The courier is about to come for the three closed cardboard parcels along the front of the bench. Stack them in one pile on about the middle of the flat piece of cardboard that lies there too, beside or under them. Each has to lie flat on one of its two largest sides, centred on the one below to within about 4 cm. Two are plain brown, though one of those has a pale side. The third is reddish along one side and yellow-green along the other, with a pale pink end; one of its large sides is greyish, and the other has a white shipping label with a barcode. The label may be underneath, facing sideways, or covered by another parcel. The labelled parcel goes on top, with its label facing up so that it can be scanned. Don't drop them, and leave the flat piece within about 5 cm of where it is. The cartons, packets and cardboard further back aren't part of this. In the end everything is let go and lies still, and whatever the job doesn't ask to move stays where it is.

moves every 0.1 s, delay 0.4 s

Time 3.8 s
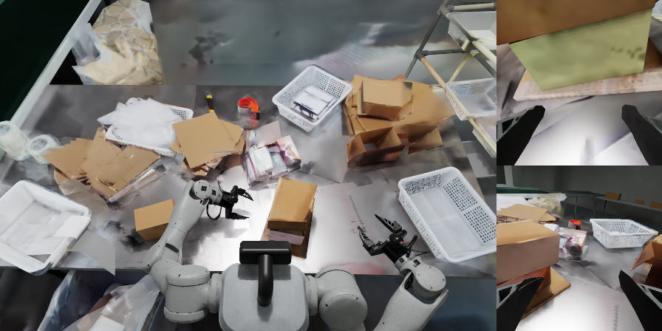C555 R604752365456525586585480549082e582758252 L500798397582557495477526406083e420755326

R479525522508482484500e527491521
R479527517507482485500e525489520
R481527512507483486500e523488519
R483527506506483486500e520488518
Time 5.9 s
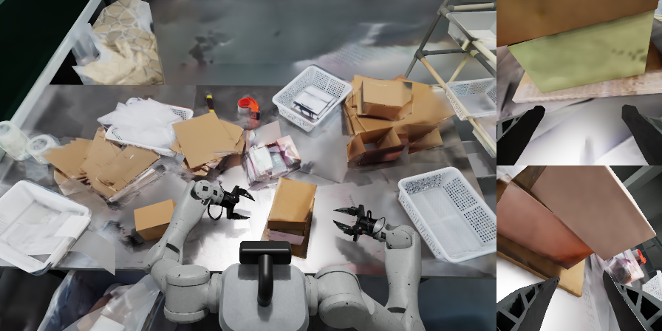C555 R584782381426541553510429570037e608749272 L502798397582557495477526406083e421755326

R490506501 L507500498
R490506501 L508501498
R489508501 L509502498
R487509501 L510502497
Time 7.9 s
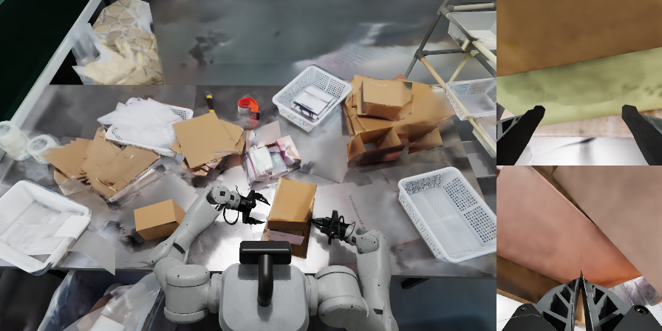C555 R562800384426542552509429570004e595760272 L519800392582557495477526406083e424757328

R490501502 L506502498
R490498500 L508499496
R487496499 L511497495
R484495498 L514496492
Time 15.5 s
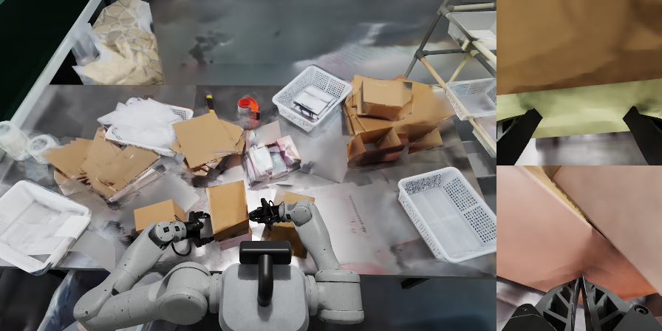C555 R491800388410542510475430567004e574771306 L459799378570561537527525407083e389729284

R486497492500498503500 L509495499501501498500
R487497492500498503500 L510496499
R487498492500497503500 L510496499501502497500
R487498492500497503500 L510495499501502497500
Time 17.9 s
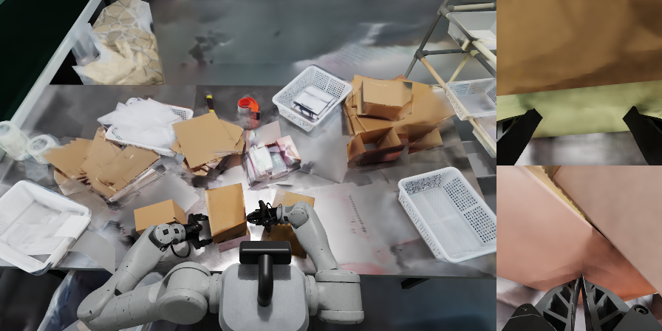C555 R489805388410542510475430566004e573771307 L458804378570561538528526407083e391732284

R488495491500497503500 L512492498501502497500
R488495491500497503500 L512492498502502497500
R488495491500497503500 L511492499502502497500
R488495491500498503500 L511492498501502497500
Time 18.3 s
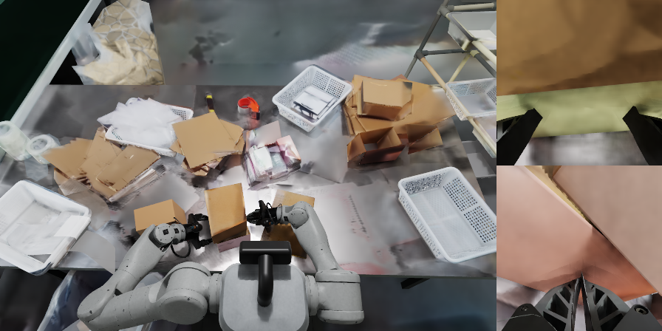C555 R489805388410542510475430567004e573771307 L458805378569561538528525407083e391732284

R493496494500498503500 L506494498501502497500
R498497497500497502500 L501496498501502497500
R503498500 L497498498
R507500504 L492500498
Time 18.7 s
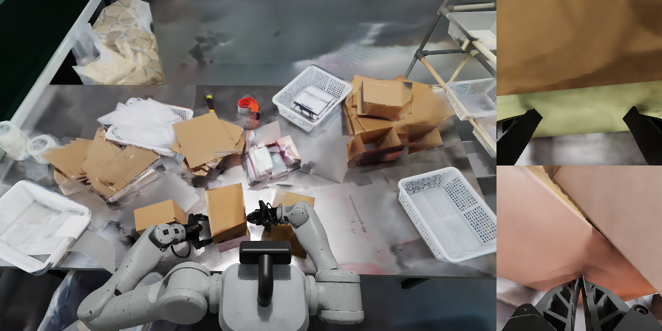C555 R489805388410542510475430566004e573770307 L458805378570561538528526407083e391732284

R507501504 L492501499
R507497503 L495500499
R508491503 L498498498499499501500
R508489504 L498498497
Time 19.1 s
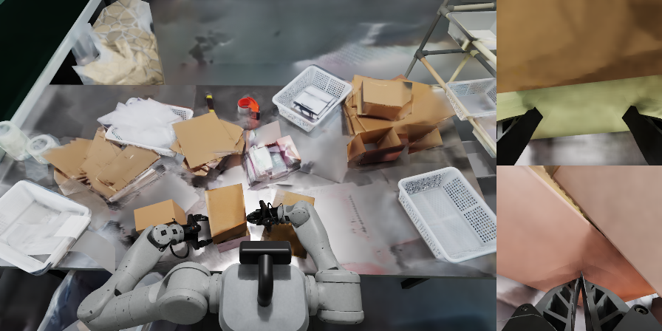C555 R490804388408539507475429565004e574770308 L457804377572558537526526407083e390731284

R507488503499501499500 L497497497499500503500
R506487502498502498500 L496495497497500505500
R506486502499502498500 L496493497497500505500
R506486502499502498500e511496500 L496494496497500505500
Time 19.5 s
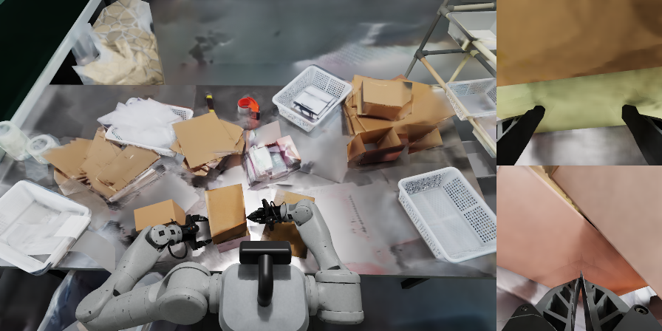C555 R493802389408539507474429566004e576769309 L455804376572559537527525407083e390729283

R505486501495505495500e511496499 L494493496496500507500
R504485501493507492500 L494490496495500508500
R501485499493507492500 L495489497495500507500
R502487499492508491500 L495490498496500506500
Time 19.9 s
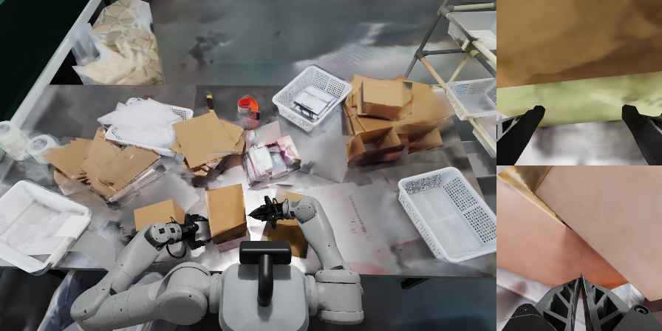C555 R496797390410542509475432569004e579768309 L453802375567566535526523406083e388725284

R502487499492508491500 L495489499496500506500
R501487500493508491500 L496488500496500506500
R500488500493508491500e509491513 L496487502497500505500
R499487499493507492500e511488517 L496486503497500505500
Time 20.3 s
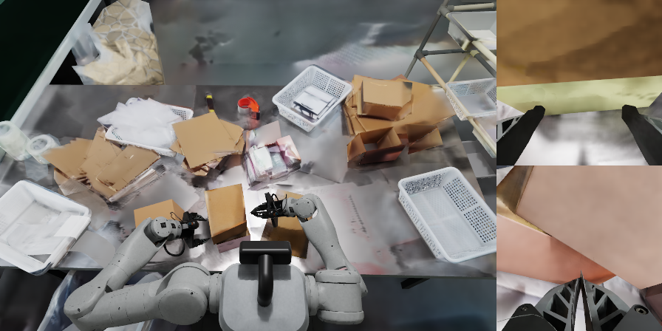C555 R498792390417554513476445580004e581767309 L451798374559575530524519405083e386720285

R500488499493507491500 L496484504497500505500
R500487499492507491500 L496481506497501505500
R500484499493507492500e507485523 L496475509498501505500
R500482500493507492500e511480526 L496471512499500505500
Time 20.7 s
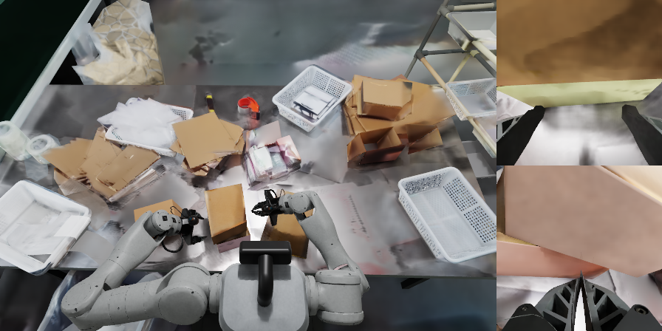C555 R498788390426566515481458589004e583765313 L448794374552581526524515404083e386716287

R501489501497503495500 L498479510
R499494500 L499489506
R500499498500500499500e510490506 L500495503
R500498499e513487507 L500495503
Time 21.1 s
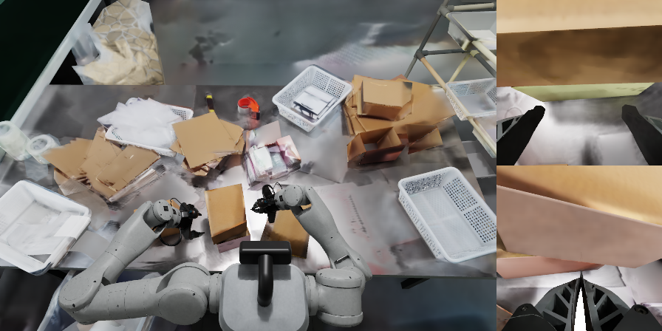C555 R499783390437577514488473595004e586760320 L447785377547586522523513404083e385713290

R501498501 L499496503
R500498500 L499496503
R500498499 L499496503
R500498499499501500500e508490505 L500496502
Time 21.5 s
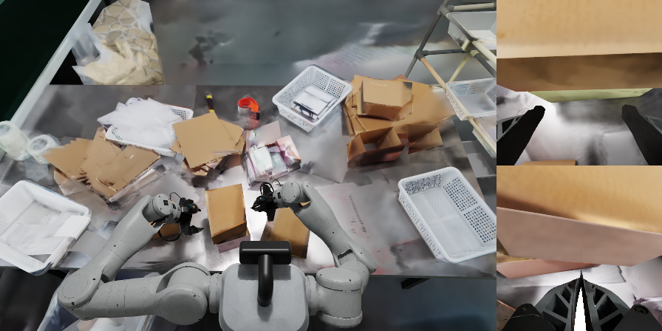C555 R499781390438577514488473595004e589756324 L447782378546586523523513403083e385711292

R500498499e510488506 L500496502500500501500
R502499501 L500495502
R500498499 L500495503
R500498499 L500496503
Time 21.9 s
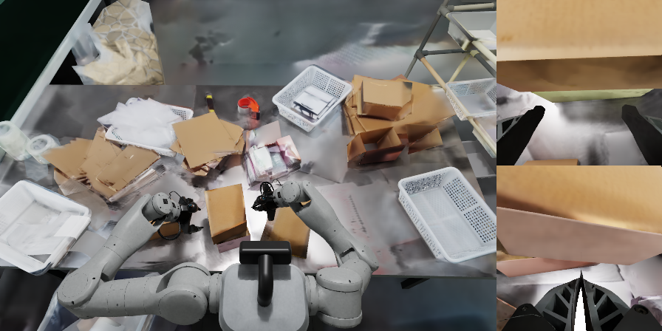C555 R499781390438577514488474596004e591754325 L446781379546586523523513404083e385711293

R499498499 L499497502
R499498499e506491505 L500497502
R499498499e507489506 L500496502
R502499501 L499497502
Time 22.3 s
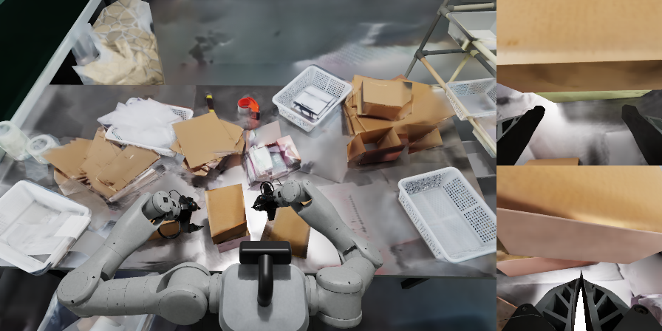C555 R499780390439578514488473596004e593751326 L446780380546586522522513403083e384710293

L499498502
hold
hold
hold
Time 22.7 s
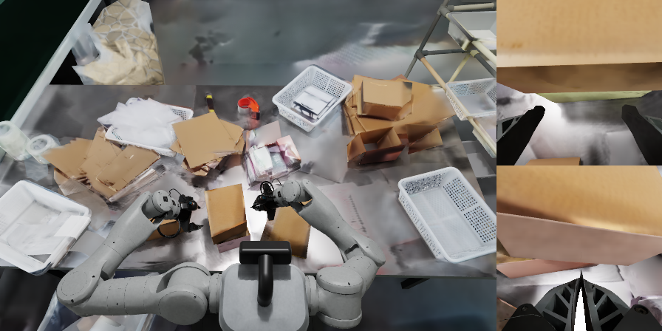C555 R499780390439578514488473596004e594750327 L446779380546586522522513403083e384709294

hold
hold
hold
hold
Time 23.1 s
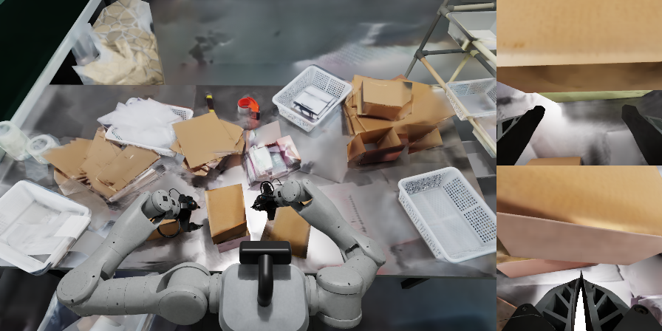C555 R499780390439578514488474596004e594749327 L446779380546586522522513403083e384709294

R498497498499500499500 L502497500
R496493497 L505494500
R493493497500501500500 L507494501499501500500
R492496497 L508496502
R489499497 L509501502
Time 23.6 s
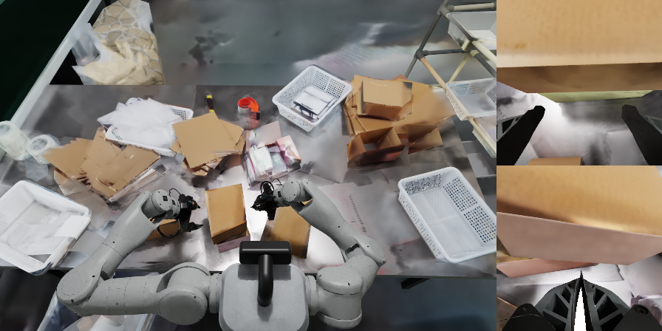C555 R499780390439578514489475596004e594749328 L446778380545586523523514404083e384708294

R486502497e495499506 L512504501
R485503497e494499506 L513506500
R491502498 L508506499
R491500496 L508503496
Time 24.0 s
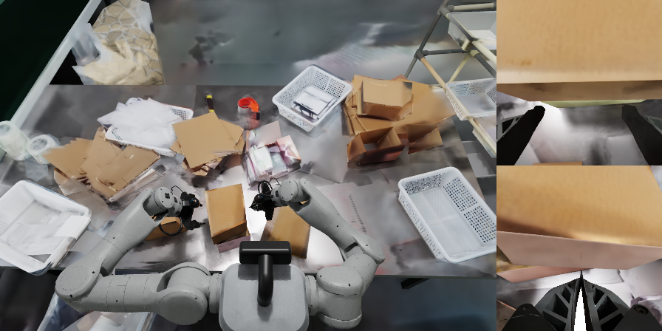C555 R496778389439578514490475596004e593749329 L450776381546586522523513403083e384704297

R489498494 L511501496
R486497490 L515499495
R486496489 L515498494
R487484488500497502500 L513485493500503498500
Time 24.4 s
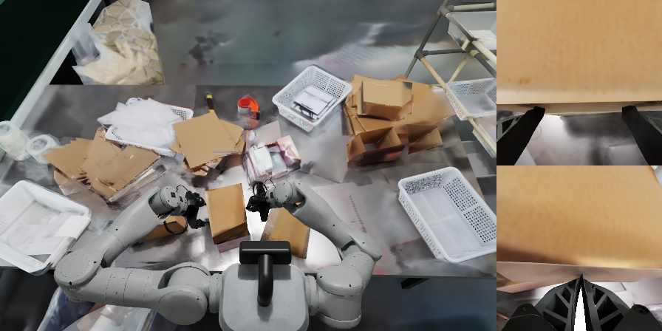C555 R492778388440579515490475596004e592749331 L453777382545586523523513404083e385698302

R487471488500496502500 L512472493500503497500
R488466490500496503500 L512467496501503497500
R489468492500496503500 L512469497501503497500
R489480490500496503500 L513481495501503497500
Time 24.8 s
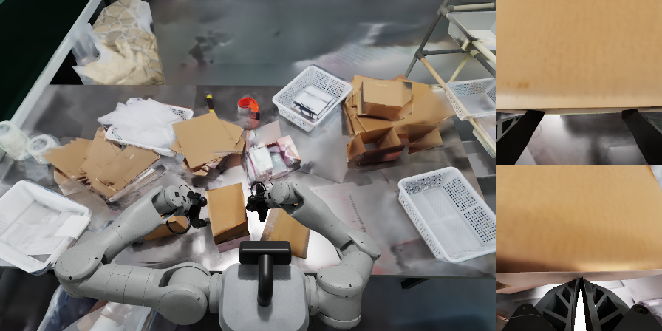C555 R492778388442580517493475596004e591748332 L454776382542588522524513404083e385696303

R488490490500496502500 L512491495501503497500
R488495488499496502500 L512497493500504497500
R488496488499495502500 L512497493500504497500
R489496488499495502500 L512497493499503497500
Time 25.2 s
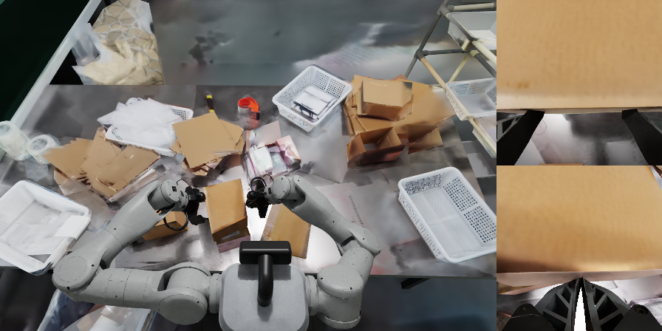C555 R492768389442579517493474596004e591745335 L454767383542588523524514404083e385698301

R489496489499496502500 L512497493499503497500
R488496489499496502500 L512497493499503497500
R488496489499496502500 L512497493500503497500
R489497489499496502500 L513497493500503497500
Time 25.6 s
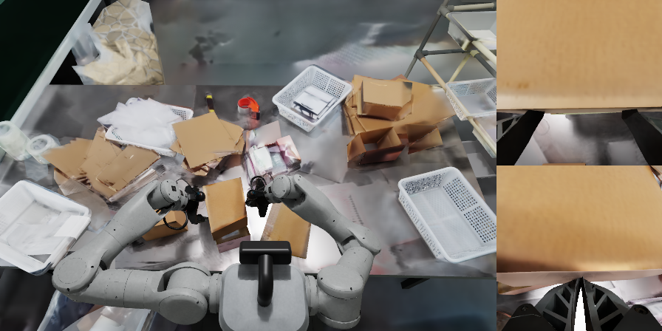C555 R492767389442579517493474596004e591745335 L454767383542587523523514404083e385699300

R489497488499496502500 L513497493499503497500
R489497488499496502500 L513497493499503497500
R489497488499496502500 L512498492499503497500
R489497488499496502500 L512498492499503496500
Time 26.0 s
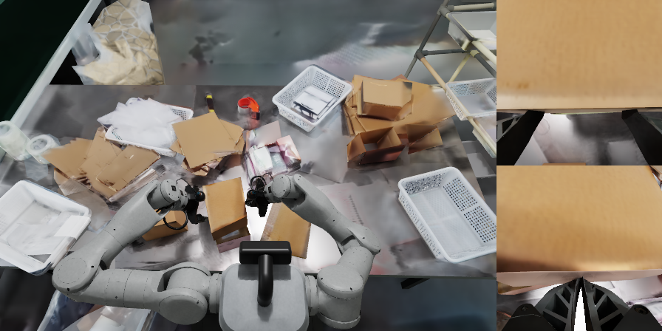C555 R492767389442579517493474596004e591745335 L454766383542587524524514404083e385698300

R489497488499496503500 L512498492499503496500
R489497488499495503500 L512498493500503497500
R489496488500495502500 L512497493500503497500
R489496488499496502500 L513497493500503497500
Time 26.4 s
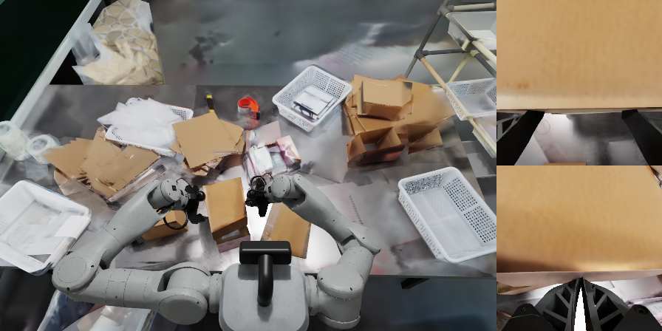C555 R492767389442580517493474596004e591745335 L454766383542587523524514404083e385698300

R489497488499496502500 L513497493499503497500
R489497488499496502500 L513497492499503497500
R489497487499496502500 L513497492499503497500
R489497487499496502500 L513497492499503497500
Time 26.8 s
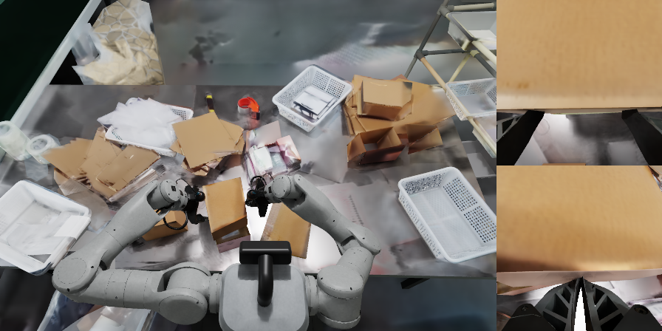C555 R492767389441579518493473596004e591745335 L454767383543587524524514404083e385699300

R489497488499495502500 L513497492499503497500
R489497488499495502500 L513497492499503497500
R489497488499496502500 L513497492500503497500
R496492489499496502500 L518493494500503497500
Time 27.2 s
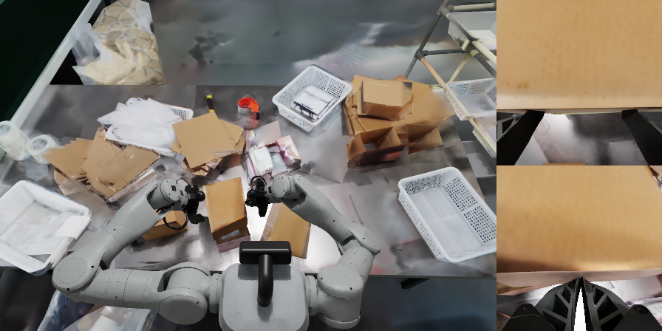C555 R492767389442579518493474596004e591745335 L454766383542588524524514404083e385698300

R502488489499496502500 L523488495499504497500
R510482490499495502500 L528482496499504497500
R515479492499495502500 L531479498500503497500
R518477493499496502500e521481497 L534477498500503498500
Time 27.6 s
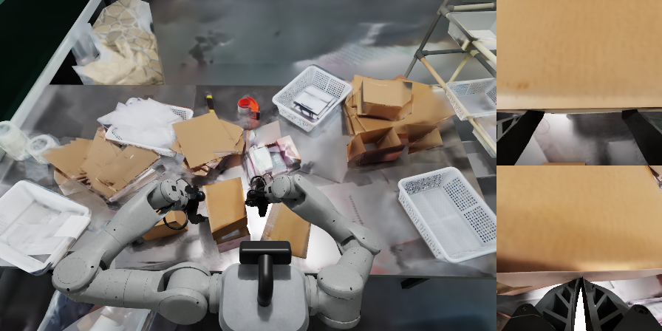C555 R493767389442579518493474596004e592744335 L455766383543587524524514404083e385697301

R519476492499496502500e523478496 L535477498500503498500
R520476492500496502500 L536476498501503498500
R520477492500496502500 L536477498501503498500
R513483492500496502500 L529483498501503499500
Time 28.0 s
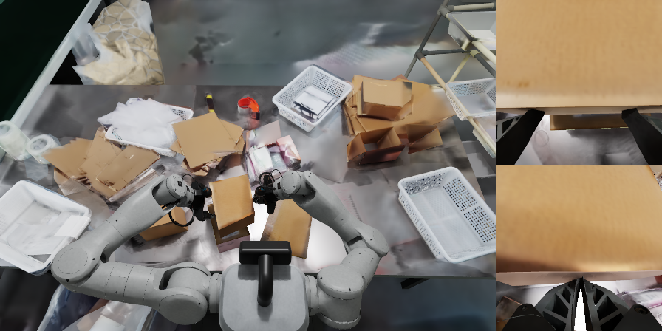C555 R502760389441579516493475596004e598740333 L464759383544587522524513404083e387688306

R507489492499497502500e513484496 L523489497
R505492491499497501500e513482496 L521492497
R502494491499496500500 L518493497500502498500
R501498492499496501500 L517497497
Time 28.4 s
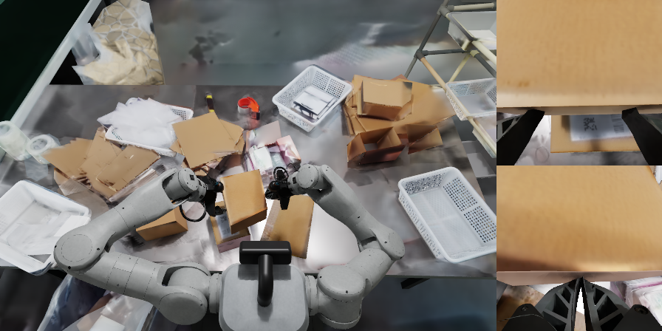C555 R513752390440578517492473596004e606733330 L475751384545586523523514404083e391680312

R503501492499496502500 L520500498500502498500
R501501491499496502500e507493494 L518499498500503498500
R500504492499497502500e507492494 L517502498500503498500
R501507493499497501500 L518504499501502497500
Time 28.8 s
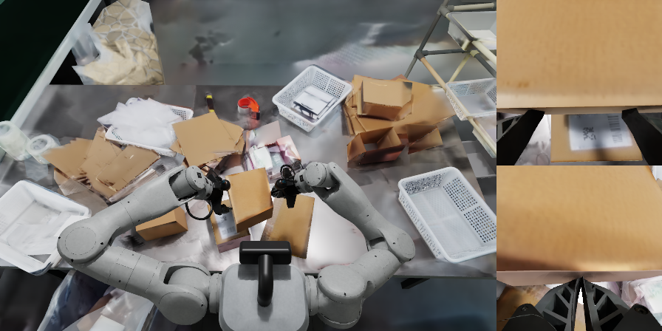C555 R517750390441579517492474596004e610728328 L479749384544587523523513404083e394676315

R501509492498497501500 L519506498500502498500
R501509491498497502500 L519506498500503498500
R500508491499497502500 L518504499501503498500
R500507492499498502500 L518504499501504497500
